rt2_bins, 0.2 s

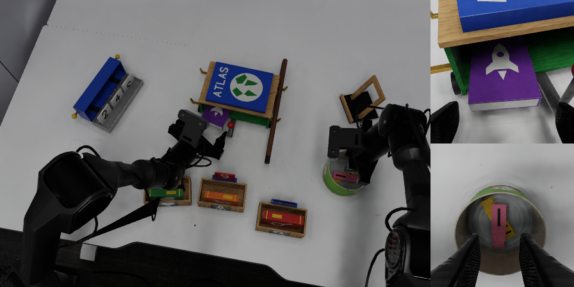R 385 -284 108, 1 9 -100, 100 0 1, 30. L 437 57 43, 80 -28 -53, -32 -95 1, 82. Camera 30 -37 944, 38 7 -92, 19 -98 0

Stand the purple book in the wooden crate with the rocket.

0 128 128 128 128 128 128 180 133 126 124 128 128 128 43
